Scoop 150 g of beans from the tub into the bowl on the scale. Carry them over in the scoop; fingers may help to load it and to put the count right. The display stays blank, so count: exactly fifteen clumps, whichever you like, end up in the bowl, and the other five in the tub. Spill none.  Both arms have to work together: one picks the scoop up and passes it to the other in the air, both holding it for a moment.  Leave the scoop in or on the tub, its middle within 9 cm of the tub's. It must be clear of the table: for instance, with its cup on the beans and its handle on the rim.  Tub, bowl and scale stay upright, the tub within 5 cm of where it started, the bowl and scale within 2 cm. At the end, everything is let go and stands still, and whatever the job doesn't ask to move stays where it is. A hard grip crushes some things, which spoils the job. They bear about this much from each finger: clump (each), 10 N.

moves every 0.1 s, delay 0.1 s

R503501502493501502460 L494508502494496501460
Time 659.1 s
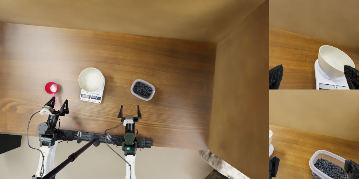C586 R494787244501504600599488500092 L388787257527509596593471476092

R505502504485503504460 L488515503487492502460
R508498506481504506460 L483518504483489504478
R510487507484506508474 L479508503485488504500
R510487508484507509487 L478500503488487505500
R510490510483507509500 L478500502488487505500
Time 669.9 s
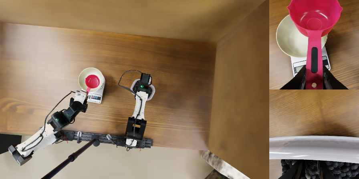C586 R511825274496599514587510451015 L433785260526577559590503456020

R499507500498500500511 L540507504500501499490
R500507499498499500506 L538508504
R501504500 L537513503
R501503500 L537517501
R502502500 L535519500
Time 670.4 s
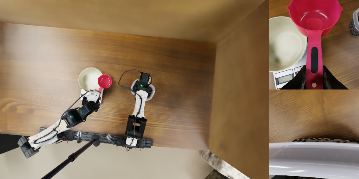C586 R510827274496599512587510452026 L450789261528577558588503453020

R501502500 L530524500501497499490
R501502500 L527528501501496498490
R502502500 L523531501501495499490
R501502500 L518537499500494500490
L516540499500494501490
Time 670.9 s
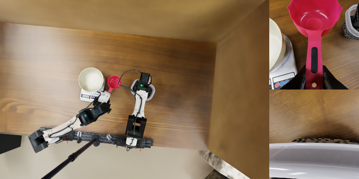C586 R510827274495599511587510452026 L463800261528576559589502455020

L512539498500494501490
L505531498499495501490
R501500500500501500493 L503527498499496501490
R501500500500501500493 L502525498500496501490
L502527496500497502490
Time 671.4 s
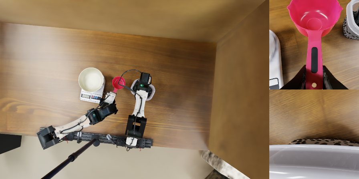C586 R510827274495599512587510452021 L469810261526575560591501459020

L501526495499498502490
L499522496
L497521497
L497520497499498502490
L496521496499498503490
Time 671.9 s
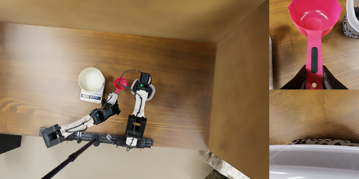C586 R510827274495599512587510452021 L471814260526575561591501459020

L497521496499498503490
L497519496
L496515498
L496511498
L495510498
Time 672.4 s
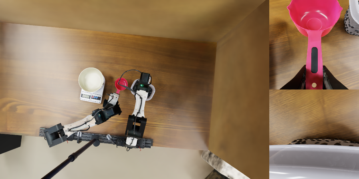C586 R510827274495599512587510452021 L472818259525576560592502460020

L495510498
L495510498
L495510498
L495510498
L495509498
L495507498
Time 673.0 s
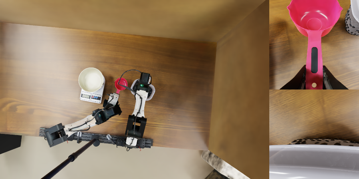C586 R510827274495599512587510452021 L471819259524576561592502461020

L497504499
hold
hold
hold
R500500500500500500505
R500500500500500500505
